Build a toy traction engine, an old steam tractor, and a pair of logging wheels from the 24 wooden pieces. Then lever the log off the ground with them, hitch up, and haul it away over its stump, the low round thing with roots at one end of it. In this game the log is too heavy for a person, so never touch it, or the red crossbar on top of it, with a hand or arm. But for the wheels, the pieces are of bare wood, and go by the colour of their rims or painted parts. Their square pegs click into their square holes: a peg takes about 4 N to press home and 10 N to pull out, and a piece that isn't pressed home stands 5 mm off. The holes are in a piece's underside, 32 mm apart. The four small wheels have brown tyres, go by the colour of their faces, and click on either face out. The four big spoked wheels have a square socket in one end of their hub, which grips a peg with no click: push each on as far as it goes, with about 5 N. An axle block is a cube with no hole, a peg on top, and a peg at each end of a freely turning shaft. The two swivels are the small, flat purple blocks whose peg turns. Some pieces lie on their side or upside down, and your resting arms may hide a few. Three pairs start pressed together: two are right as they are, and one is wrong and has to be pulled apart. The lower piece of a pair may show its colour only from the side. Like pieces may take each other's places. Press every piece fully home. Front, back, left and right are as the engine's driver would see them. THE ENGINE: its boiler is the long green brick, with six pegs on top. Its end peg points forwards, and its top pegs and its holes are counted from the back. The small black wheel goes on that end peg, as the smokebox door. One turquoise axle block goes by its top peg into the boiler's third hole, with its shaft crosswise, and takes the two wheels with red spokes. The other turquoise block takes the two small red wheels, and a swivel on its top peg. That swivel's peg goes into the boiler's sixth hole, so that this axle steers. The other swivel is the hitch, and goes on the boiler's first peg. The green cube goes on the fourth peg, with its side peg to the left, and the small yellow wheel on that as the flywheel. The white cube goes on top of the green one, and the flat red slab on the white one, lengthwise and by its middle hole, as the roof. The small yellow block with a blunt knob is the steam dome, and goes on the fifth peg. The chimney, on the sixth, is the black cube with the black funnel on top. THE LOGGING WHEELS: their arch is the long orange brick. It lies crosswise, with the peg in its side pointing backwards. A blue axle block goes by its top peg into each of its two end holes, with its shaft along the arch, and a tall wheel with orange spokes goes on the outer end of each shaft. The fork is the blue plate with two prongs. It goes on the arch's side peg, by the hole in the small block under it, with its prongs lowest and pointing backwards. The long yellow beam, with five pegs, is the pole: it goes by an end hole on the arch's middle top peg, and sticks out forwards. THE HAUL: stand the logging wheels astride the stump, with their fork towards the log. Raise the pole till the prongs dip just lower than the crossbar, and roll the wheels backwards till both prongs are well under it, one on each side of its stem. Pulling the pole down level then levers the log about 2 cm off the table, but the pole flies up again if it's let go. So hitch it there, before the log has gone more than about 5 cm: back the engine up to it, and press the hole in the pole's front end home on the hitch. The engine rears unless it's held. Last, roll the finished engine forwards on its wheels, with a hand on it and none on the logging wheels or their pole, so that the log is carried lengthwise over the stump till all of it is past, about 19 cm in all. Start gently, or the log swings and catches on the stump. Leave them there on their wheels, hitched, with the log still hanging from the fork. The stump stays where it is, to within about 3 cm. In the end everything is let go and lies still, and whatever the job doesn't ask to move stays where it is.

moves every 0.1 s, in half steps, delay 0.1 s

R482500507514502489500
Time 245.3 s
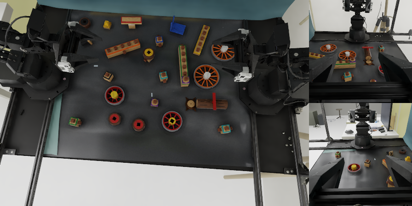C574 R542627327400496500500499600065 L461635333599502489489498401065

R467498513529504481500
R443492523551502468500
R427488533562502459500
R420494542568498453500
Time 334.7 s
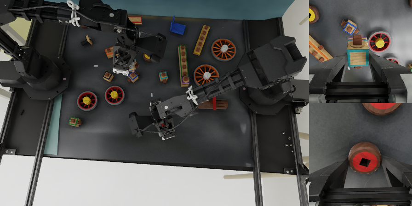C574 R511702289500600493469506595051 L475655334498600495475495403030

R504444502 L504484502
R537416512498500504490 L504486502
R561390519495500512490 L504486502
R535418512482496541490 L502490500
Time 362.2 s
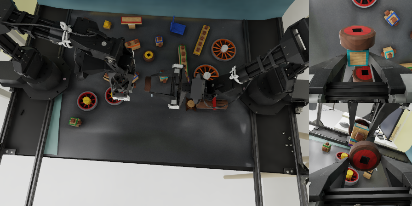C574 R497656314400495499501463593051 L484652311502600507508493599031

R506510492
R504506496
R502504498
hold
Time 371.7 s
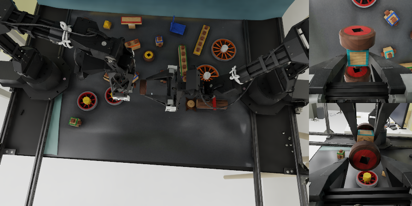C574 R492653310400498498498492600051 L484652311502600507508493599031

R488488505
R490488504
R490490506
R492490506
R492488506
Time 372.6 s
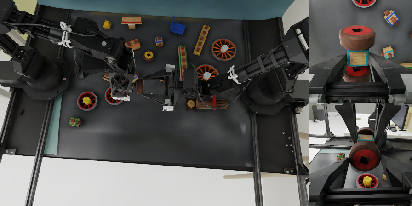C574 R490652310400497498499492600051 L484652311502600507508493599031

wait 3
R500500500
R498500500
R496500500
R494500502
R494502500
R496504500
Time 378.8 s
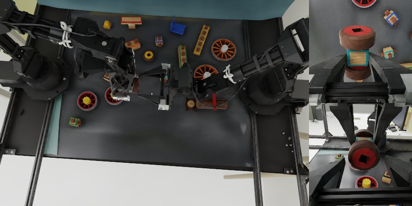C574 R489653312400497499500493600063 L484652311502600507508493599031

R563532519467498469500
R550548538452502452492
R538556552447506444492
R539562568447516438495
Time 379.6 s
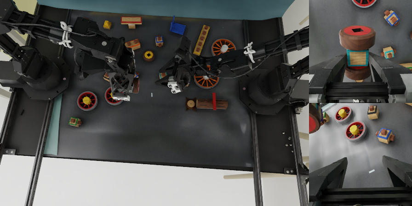C574 R506671329417556501530542586055 L484652311502600507508493599031

R555534574457546444500
R557530578463548444500
R560528579467550443500
R562528581471556443500
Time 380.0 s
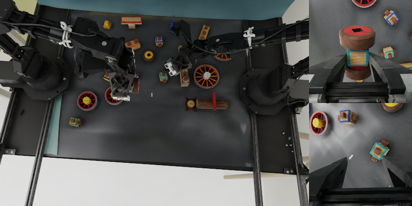C574 R515677342442581505567544560055 L484652311502600507508493599031

R564526583473558443500
R568520579476558445500
R571514575476560445500
R567528561480554451500
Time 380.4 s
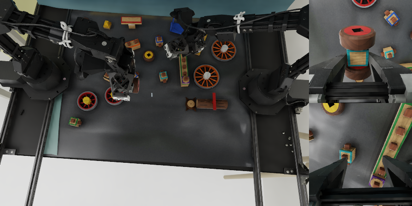C574 R526681357475597505594524523055 L484652311502600507508493599031

R558542549482546459500
R537554528491526474500
R521556511495512488500
R508538502
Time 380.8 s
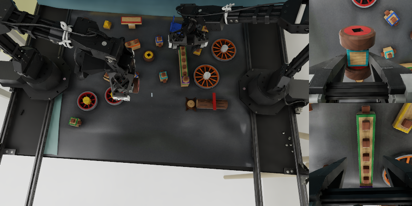C574 R533689364492600502600508503055 L484652311502600507508493599031

R508522498
R510510496
R510508494
R510508496
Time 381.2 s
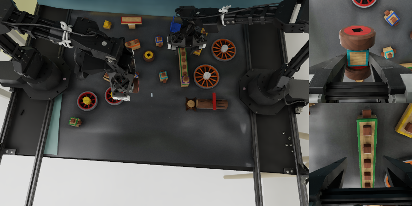C574 R533691364492600502600508503055 L484652311502600507508493599031

R512508493
R510506496
R506502498
R504500498
hold
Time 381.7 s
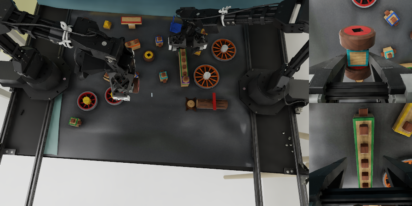C574 R534691363493600501600507502055 L484652311502600507508493599031

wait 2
R500520502
R500540504
R500550502
R500548502
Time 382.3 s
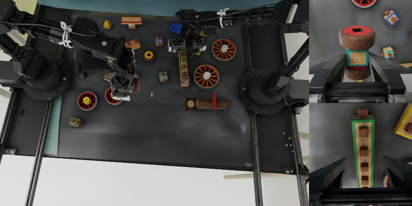C574 R534697363493600501600507502055 L484652311502600507508493599031

R500540500
R500530502
R502520502
R502512502
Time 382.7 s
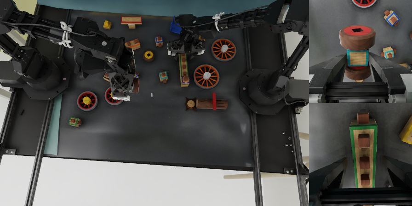C574 R534702363493600502600507502055 L484652311502600507508493599031

R500506500
hold
R502502502500500498460
R500502502500500498460
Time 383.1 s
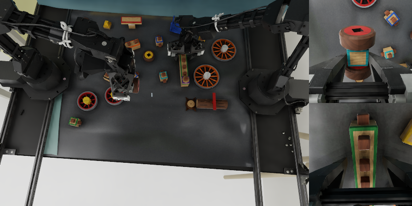C574 R534702363493600501600507502042 L484652311502600507508493599031

R500502502500500498460
R500500502500500500470
R498500502500500500470
R500500502500500500470
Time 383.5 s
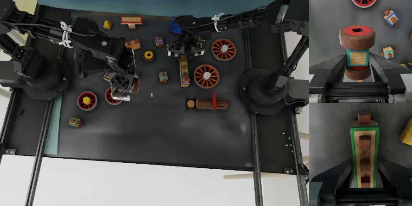C574 R534703363494600501600506502031 L484652311502600507508493599031

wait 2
R496498504
R496496504
R494468502500496502490
R494444500500490502490
R482430497500464504490
R470428493502438506490
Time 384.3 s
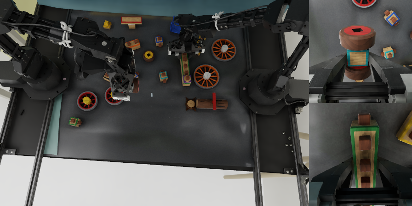C574 R534698363496600500599504511031 L484652311502600507508493599031

R463444488502422506490
R461460482500416506490
R459468478500414506490
R459474480500414506490
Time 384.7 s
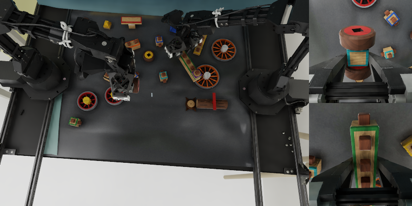C574 R530692361495600497581505558031 L484652311502600507508493599031

R461478478500414504490
R461480476500412504490
R461482474500412502490
R461482474500414502490
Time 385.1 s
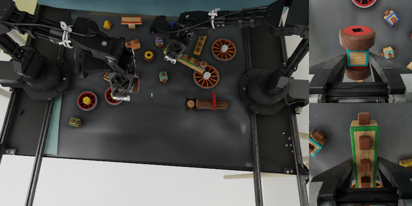C574 R526690359497600495539506592031 L484652311502600507508493599031

R461480474500416504490
R465482474500418504490
R471484479498436504490
R475486481498452502490
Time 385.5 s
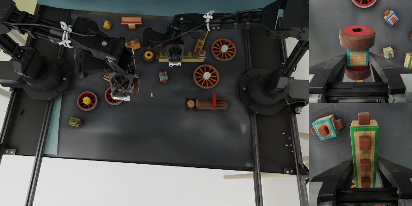C574 R522688356500600493490507599031 L484652311502600507508493599031

R481488485500474502490
R485488489500488504490
R490490490500496504490
R490490492
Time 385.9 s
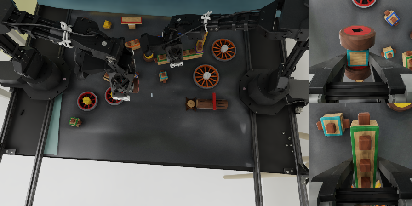C574 R521688355501600493480507598031 L484652311502600507508493599031

R490490492
R490490492
R492492492
R494492494
R496492496
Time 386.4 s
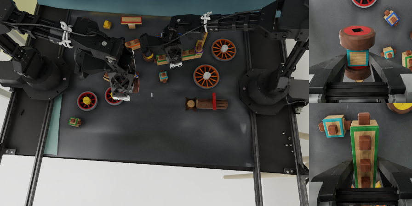C574 R520687354500600493479507598031 L484652311502600507508493599031

R498494498
R500494500
R500494500
R500496500
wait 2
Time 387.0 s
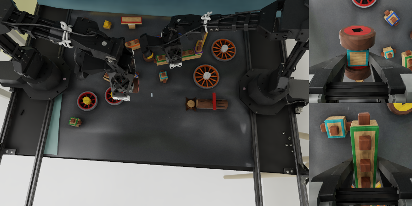C574 R520687354500600493479507598031 L484652311502600507508493599031

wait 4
R481500483
R462500466
R450504450
R447512444
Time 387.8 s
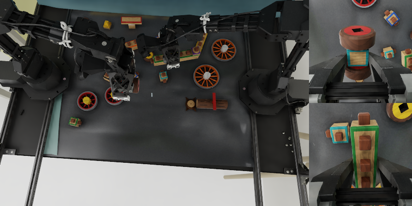C574 R514685350497600494479506598031 L484652311502600507508493599031

R448514446
R450516450500498494490
R452516452
R452516456
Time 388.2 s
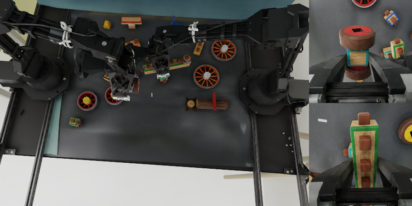C574 R505685341498600493478506597031 L484652311502600507508493599031

R471522473
R487530489
R500532502
R500532506
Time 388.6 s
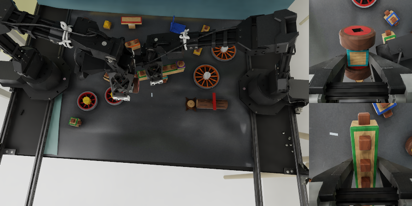C574 R500687337498600493477506597031 L484652311502600507508493599031

R502528504
R504520504
R506518504
R506518504
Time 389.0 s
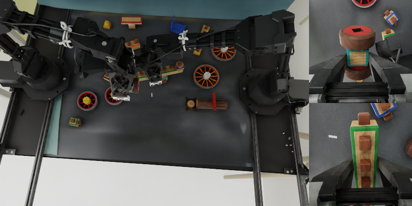C574 R500688337498600493477506597031 L484652311502600507508493599031

R506518504
R506518504
R504514504
R504508504
R504506502
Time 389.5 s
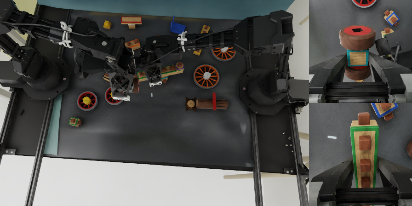C574 R500689337499600493477506597031 L484652311502600507508493599031

R504502502
R504504500
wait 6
R500502500
R500504502
R500504502
R500506502
R500506502
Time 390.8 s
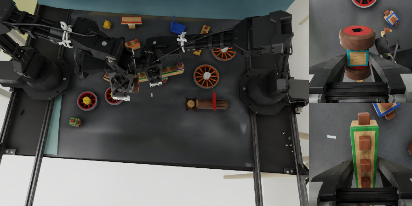C574 R501690337500600493478506597031 L484652311502600507508493599031

R498504502
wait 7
R498500500
R500504498
hold
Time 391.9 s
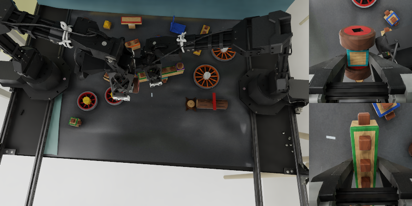C574 R501691337500600493478506597031 L484652311502600507508493599031

hold
R502504498
hold
R502506498
R500504498
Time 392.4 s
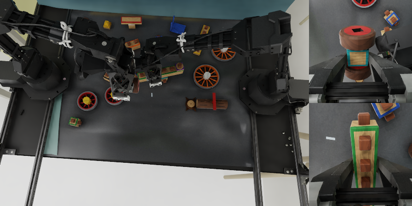C574 R500691337500600493478506597031 L484652311502600507508493599031

R500506498
R500508500
R500508498
R500508498
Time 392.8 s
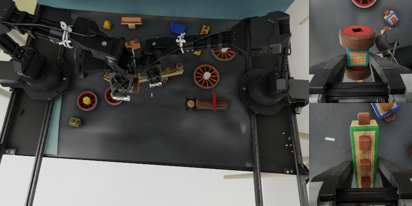C574 R500692337500600494478506597031 L484652311502600507508493599031

R500504498
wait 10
R500506500
R500510498
R500514500
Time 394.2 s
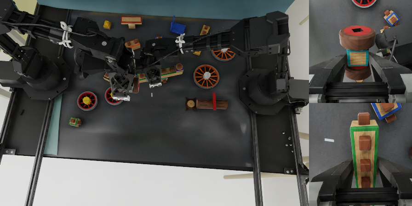C574 R500693337500600494478506597031 L484652311502600507508493599031

R500518500
R500522500
R502522500502500500490
R502520500
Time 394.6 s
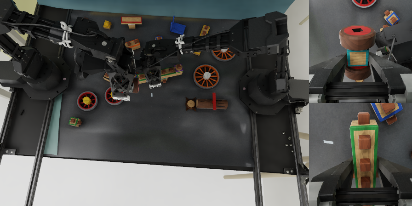C574 R500695337499600494478506597031 L484652311502600507508493599031

R502516502
R504514502
R506512502
R506504502
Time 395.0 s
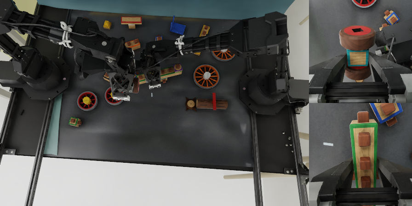C574 R500696337498600494478505597031 L484652311502600507508493599031

R506494502
R506486502
R506480500
R500480500
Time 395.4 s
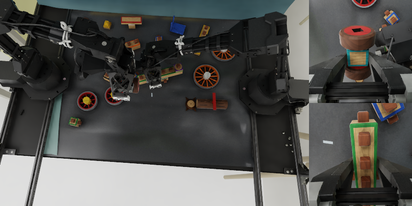C574 R501696337501600494478506597031 L484652311502600507508493599031

R496480500
R492480502
R492480500
R490480500
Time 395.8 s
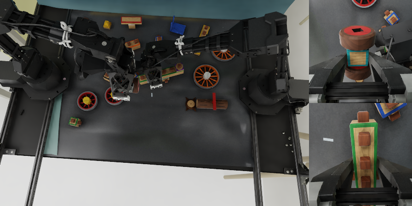C574 R502695337502600494478506597031 L484652311502600507508493599031

R490482500
R494486502
R496490500
R496494500
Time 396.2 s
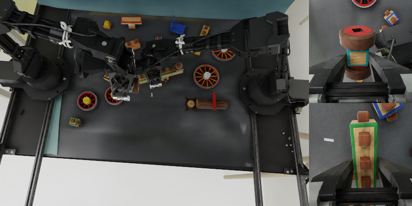C574 R501694337500600494478506597031 L484652311502600507508493599031

hold
hold
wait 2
R504476508500502500490
R509450516500504500490
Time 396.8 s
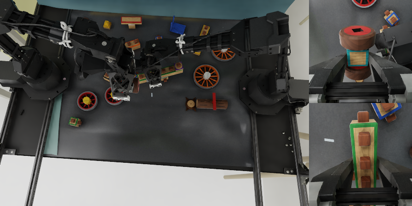C574 R501692337500600494478506597031 L484652311502600507508493599031

R528432547500514500490
R550430580500522500490
R573442605500530500490
R593460612498534498490
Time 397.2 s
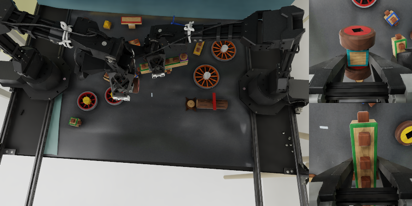C574 R506679348497600495488505599031 L484652311502600507508493599031

R605472603498536496490 L522518507497494488490
R612478597496536496490 L545536516497490476490
R618482585496536496490 L577554531492482454490
R624484579496536496490 L598568550489476438490
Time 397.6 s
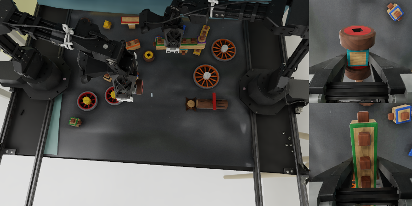C574 R524672367496600495510505599031 L491658311514599505503495600030

R631486566496536496490 L603560564487472427490
R637490558496538496490 L597548570484472421490
R636496546496538496490 L575528567482478421490
R634500534496536496490 L559512563480482419490
